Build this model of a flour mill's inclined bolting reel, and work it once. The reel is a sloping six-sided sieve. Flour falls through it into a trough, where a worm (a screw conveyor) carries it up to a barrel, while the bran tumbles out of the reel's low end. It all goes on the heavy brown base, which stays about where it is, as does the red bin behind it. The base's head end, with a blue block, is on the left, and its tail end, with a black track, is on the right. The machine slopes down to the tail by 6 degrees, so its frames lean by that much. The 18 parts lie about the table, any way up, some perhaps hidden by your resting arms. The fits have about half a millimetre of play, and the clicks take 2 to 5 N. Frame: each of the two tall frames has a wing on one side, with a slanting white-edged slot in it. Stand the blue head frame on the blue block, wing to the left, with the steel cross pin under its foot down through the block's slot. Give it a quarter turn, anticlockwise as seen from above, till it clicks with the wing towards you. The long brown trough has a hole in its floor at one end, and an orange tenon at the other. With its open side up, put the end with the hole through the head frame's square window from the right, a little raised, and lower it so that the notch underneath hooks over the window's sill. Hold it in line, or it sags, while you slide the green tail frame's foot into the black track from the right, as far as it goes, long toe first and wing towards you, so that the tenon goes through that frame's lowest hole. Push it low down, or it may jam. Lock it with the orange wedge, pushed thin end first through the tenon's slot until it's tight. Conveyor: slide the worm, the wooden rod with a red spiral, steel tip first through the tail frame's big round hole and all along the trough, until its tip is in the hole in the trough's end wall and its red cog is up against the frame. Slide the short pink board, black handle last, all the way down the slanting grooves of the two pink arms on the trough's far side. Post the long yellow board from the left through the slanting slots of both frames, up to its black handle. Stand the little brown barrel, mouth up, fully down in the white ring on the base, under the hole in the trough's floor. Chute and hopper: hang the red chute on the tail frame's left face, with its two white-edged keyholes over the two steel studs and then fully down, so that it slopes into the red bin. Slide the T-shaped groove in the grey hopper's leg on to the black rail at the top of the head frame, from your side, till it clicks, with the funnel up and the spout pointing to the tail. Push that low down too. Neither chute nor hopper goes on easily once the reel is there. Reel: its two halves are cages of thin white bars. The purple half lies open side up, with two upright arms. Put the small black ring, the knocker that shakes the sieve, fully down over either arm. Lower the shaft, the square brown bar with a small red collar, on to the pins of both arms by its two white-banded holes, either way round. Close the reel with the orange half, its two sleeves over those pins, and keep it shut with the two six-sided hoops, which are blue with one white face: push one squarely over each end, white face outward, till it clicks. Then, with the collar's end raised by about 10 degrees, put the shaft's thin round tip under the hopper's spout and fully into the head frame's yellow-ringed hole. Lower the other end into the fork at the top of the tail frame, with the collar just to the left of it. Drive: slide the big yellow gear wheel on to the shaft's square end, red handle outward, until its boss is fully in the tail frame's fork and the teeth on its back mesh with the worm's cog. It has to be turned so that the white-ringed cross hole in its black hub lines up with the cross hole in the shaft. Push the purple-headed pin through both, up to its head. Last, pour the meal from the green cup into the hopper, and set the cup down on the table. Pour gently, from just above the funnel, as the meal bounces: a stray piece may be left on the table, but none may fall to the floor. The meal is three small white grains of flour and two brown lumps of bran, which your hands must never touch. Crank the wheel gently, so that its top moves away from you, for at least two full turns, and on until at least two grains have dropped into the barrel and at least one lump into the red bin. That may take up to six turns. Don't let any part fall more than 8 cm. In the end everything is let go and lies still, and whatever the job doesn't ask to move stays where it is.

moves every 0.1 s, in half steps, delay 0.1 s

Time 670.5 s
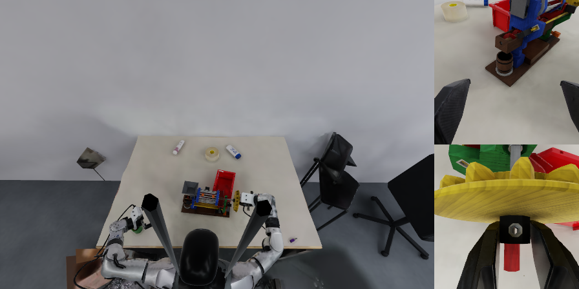C549 R528733351430568523508475596022e558703293 L425724332578532553557498418081e409687274

R496500500
R494500500
R494498500500500500490
R490498501
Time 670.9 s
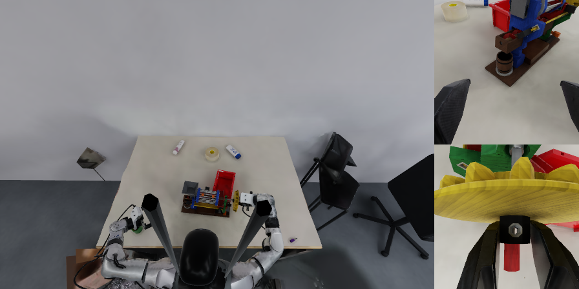C549 R528733351430568524508475596022e558703293 L425724332578532553557498418081e409687274

R488498503
R482496503
R480496501
R480496501
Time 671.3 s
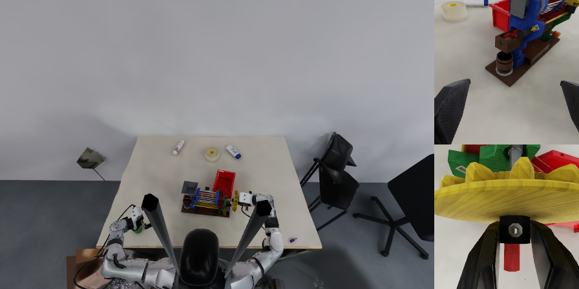C549 R526733351430568524509475596022e558703293 L425724332578532553557498418081e409687274

R480498503
R480496503
R478496503e498490504
R500500500500500500490
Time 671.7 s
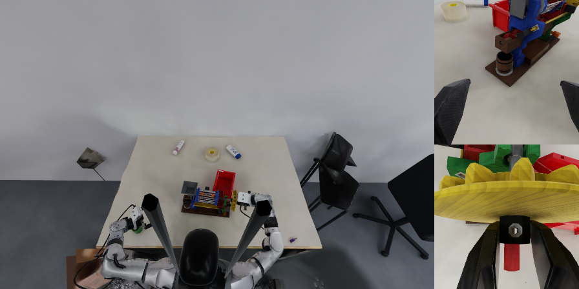C549 R525733351432569524510475596022e558703293 L425724332578532553557498418081e409687274

R500500500500500500490
R506500502
hold
hold
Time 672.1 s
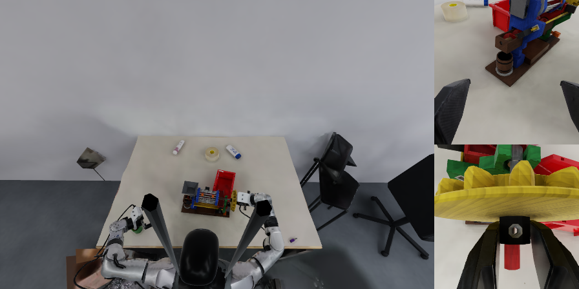C549 R525733351431569524509475596022e559702293 L425724332578532553557498418081e409687274

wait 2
R500498502
R500496500500504498490
R498494500
R494494500
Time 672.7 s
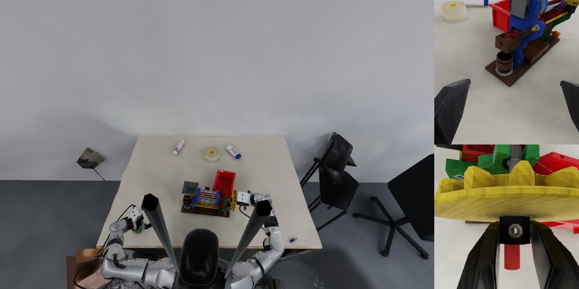C549 R525732351433570525511476596022e559701293 L425724332578532553557498418081e409687274

R488494503
R486492503
R484492503
R482492503
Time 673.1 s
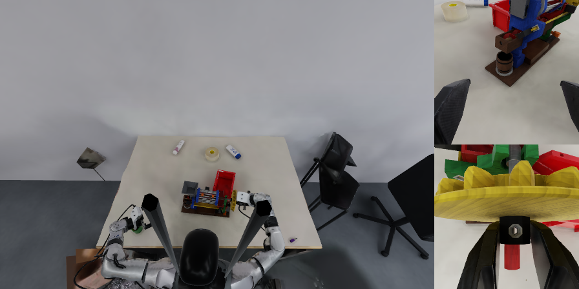C549 R524732351433570525511476597022e559701293 L425724332578532553557498418081e409687274

R486494503
R490494503
R492494502
R492494502
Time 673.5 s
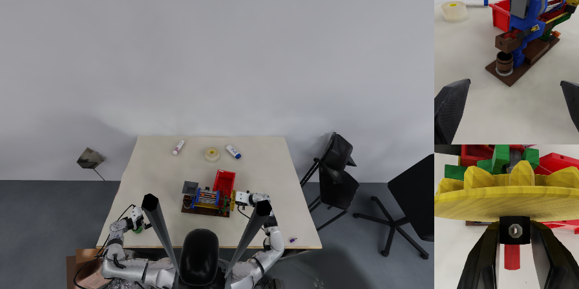C549 R523732351433570525511476597022e559701293 L425724332578532553557498418081e409687274

R492494502
R494494500
R496494500
R496496500
R500496502
